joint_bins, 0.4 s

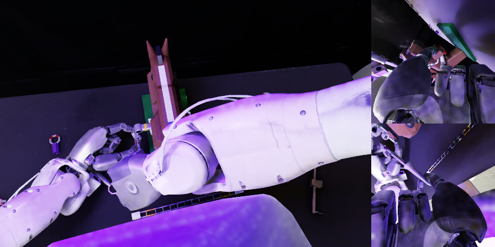R joints 126 -11 -40 108 -116 -4 10, 333 76 176, 34 -1 -94, 5 -100 2, 10, tips -44 -82 191, -42 -103 196, -27 -77 97, -7 -80 92, 12 -87 82. L joints 58 -45 -3 72 -56 -25 31, 475 97 72, 6 -91 -40, 100 6 0, 12, tips -44 81 186, -43 108 192, -27 81 96, -7 82 90, 12 88 79. Camera 173 13 798, 42 -6 -91, -13 -99 0

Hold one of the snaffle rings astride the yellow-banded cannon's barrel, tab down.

124 130 126 124 125 126 127 5 128 128 128 128 128 128 128 128 128 128 128 128 128 128 128 128 128 128 128 128 128 128 0 128 128 128 128 128 128 128 128 128 128 128 128 128 128 128
